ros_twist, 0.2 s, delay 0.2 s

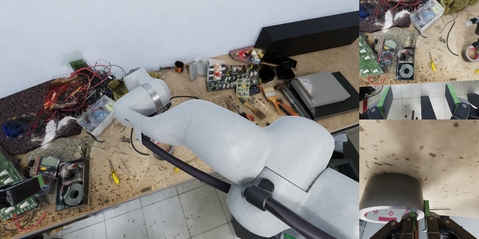R 477 36 41, -50 -21 -84, 38 -92 0, 14. L 353 388 389, 47 -1 -88, 0 -100 1, 88. Camera 214 77 775, 43 -13 -89, -30 -96 0

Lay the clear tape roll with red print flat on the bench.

right_twist: {linear: {x: 0.002, y: 0.000, z: 0.010}, angular: {x: 0.00, y: 0.01, z: 0.00}}
right_gripper: {position: 0.004}
left_twist: {linear: {x: 0.000, y: 0.000, z: 0.000}, angular: {x: 0.00, y: 0.00, z: 0.00}}
left_gripper: {position: 0.088}
